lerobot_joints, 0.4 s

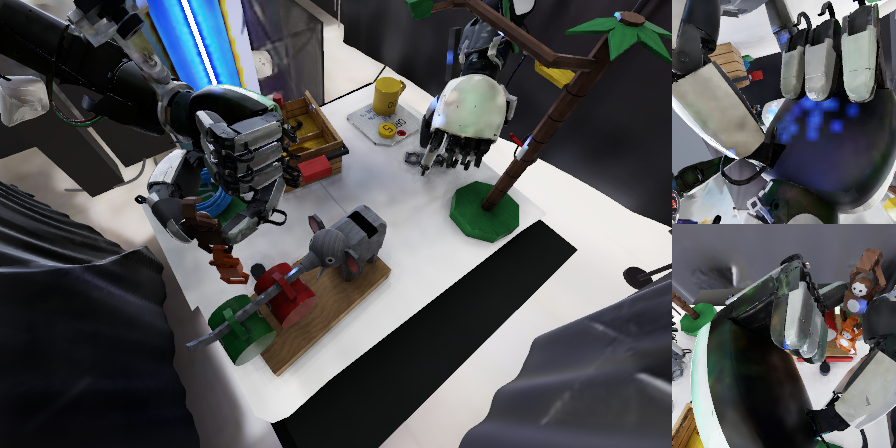R joints -40 -62 49 -142 -48 -19, 501 -187 176, 78 -60 -17, -61 -79 5, 19, tips 15 94 76, 16 48 80, 15 73 13, 34 72 4, 50 73 -9. L joints 42 -69 94 64 -40 -2, 461 179 14, -51 -43 -74, 67 -74 -4, 42, tips 35 -109 68, 34 -40 71, 19 -73 9, 32 -72 -5, 47 -70 -19. Camera 668 -182 402, -41 33 -85, 60 80 2
{"right_j1.pos": -40.4, "right_j2.pos": -62.2, "right_j3.pos": 48.6, "right_j4.pos": -142.3, "right_j5.pos": -48.2, "right_j6.pos": -19.5, "right_grip.pos": 19, "right_thumb_x.pos": 15.2, "right_thumb_y.pos": 93.5, "right_thumb_z.pos": 76.3, "right_index_x.pos": 15.6, "right_index_y.pos": 47.6, "right_index_z.pos": 80.4, "right_middle_x.pos": 14.9, "right_middle_y.pos": 73.2, "right_middle_z.pos": 12.6, "right_ring_x.pos": 34.2, "right_ring_y.pos": 71.8, "right_ring_z.pos": 3.7, "right_little_x.pos": 50.2, "right_little_y.pos": 73.3, "right_little_z.pos": -9.0, "left_j1.pos": 41.5, "left_j2.pos": -69.3, "left_j3.pos": 94.0, "left_j4.pos": 63.7, "left_j5.pos": -40.3, "left_j6.pos": -2.3, "left_grip.pos": 45, "left_thumb_x.pos": 34.8, "left_thumb_y.pos": -109.1, "left_thumb_z.pos": 68.3, "left_index_x.pos": 34.5, "left_index_y.pos": -40.2, "left_index_z.pos": 71.1, "left_middle_x.pos": 18.7, "left_middle_y.pos": -72.6, "left_middle_z.pos": 9.3, "left_ring_x.pos": 31.6, "left_ring_y.pos": -71.6, "left_ring_z.pos": -4.7, "left_little_x.pos": 46.7, "left_little_y.pos": -70.3, "left_little_z.pos": -18.6}

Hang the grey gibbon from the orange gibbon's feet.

{"right_j1.pos": -40.4, "right_j2.pos": -62.2, "right_j3.pos": 48.6, "right_j4.pos": -142.3, "right_j5.pos": -48.2, "right_j6.pos": -19.5, "right_grip.pos": 0, "right_thumb_x.pos": 15.3, "right_thumb_y.pos": 93.7, "right_thumb_z.pos": 76.3, "right_index_x.pos": 15.6, "right_index_y.pos": 47.6, "right_index_z.pos": 80.4, "right_middle_x.pos": 14.9, "right_middle_y.pos": 73.2, "right_middle_z.pos": 12.5, "right_ring_x.pos": 34.2, "right_ring_y.pos": 71.8, "right_ring_z.pos": 3.7, "right_little_x.pos": 50.2, "right_little_y.pos": 73.3, "right_little_z.pos": -9.0, "left_j1.pos": 41.3, "left_j2.pos": -70.0, "left_j3.pos": 94.6, "left_j4.pos": 65.3, "left_j5.pos": -40.2, "left_j6.pos": -2.9, "left_grip.pos": 0, "left_thumb_x.pos": 36.1, "left_thumb_y.pos": -97.6, "left_thumb_z.pos": 65.8, "left_index_x.pos": 34.3, "left_index_y.pos": -50.3, "left_index_z.pos": 67.9, "left_middle_x.pos": 18.7, "left_middle_y.pos": -72.6, "left_middle_z.pos": 9.3, "left_ring_x.pos": 31.6, "left_ring_y.pos": -71.6, "left_ring_z.pos": -4.7, "left_little_x.pos": 46.7, "left_little_y.pos": -70.3, "left_little_z.pos": -18.6}
